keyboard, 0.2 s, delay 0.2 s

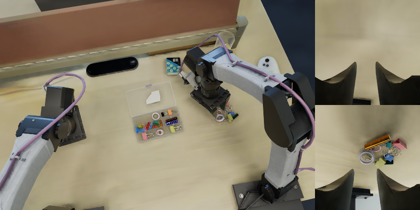R 207 814 316, 16 98 -8, 73 -6 68, 37. L -254 760 211, -13 93 35, 95 2 30, 30. Camera 868, 0 92 38, 100 0 0

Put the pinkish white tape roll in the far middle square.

R> x1 L> a7 f1 s2 x1
